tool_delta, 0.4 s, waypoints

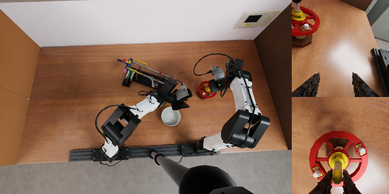R 383 813 333, -7 96 25, 97 1 25, 11. L 231 814 231, 87 48 -11, 7 -35 -93, 40. Camera 949, 0 95 31, 100 0 0

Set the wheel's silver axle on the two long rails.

R505498465494509498489 L500500500500500500499
